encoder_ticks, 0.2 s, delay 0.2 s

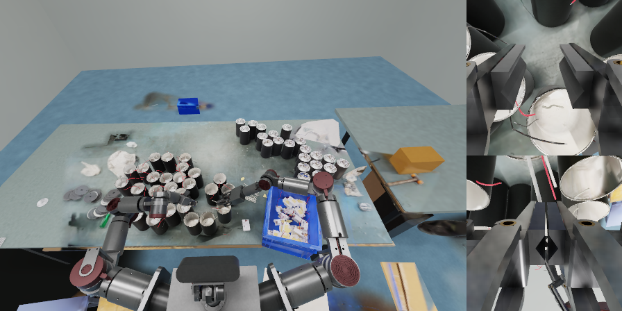R joints 10 71 -18 -70 127 34 152, 426 20 251, 11 69 -72, -98 18 2, 2. L joints 5 67 -22 -106 -67 96 -65, 445 183 240, 38 -20 -90, -48 -88 -1, 28. Camera -110 -69 1282, 66 0 -75, -2 -100 -2
2163,2859,1840,1250,3496,2437,3782,2,2101,2806,1802,837,1287,3144,1309,28

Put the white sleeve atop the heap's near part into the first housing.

2132,2856,1843,1259,3495,2428,3751,0,2101,2806,1802,837,1287,3144,1309,30
